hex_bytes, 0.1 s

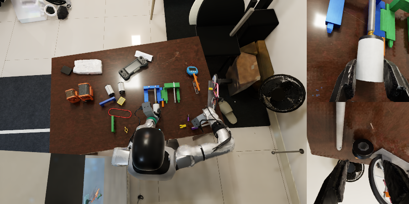R 334 1019 246, 33 93 16, -43 0 90, 50. L 5 1034 284, 23 63 74, 92 -39 5, 40. Camera 1078, -1 95 31, 100 1 0

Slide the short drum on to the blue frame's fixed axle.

8008008008008008005E180D80380B800800800FFF
